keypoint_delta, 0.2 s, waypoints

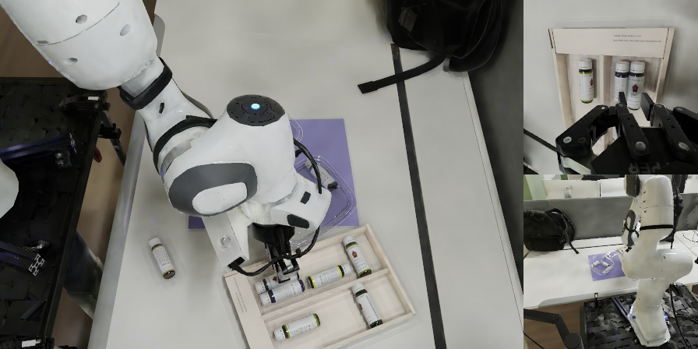R 28 817 314, 11 96 -24, -34 26 90, 28. Camera 878, 0 85 53, 100 0 0

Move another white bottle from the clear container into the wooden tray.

R483439519493504506495500498
